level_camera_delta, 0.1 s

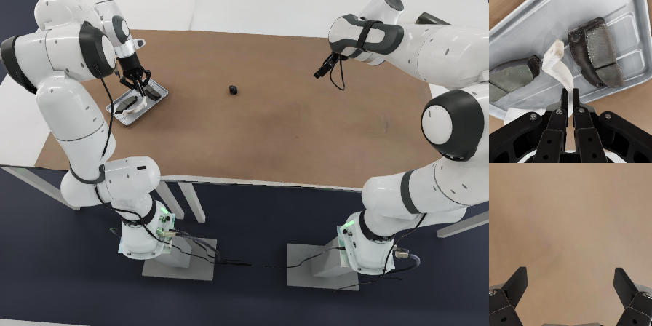R 295 783 796, -30 93 22, 57 -1 82, 88. L -421 925 798, 16 91 -37, 94 -3 33, 7. Camera 969, 1 89 45, 100 -1 0

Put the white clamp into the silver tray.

R500501499500500500501 L491499496499500503493
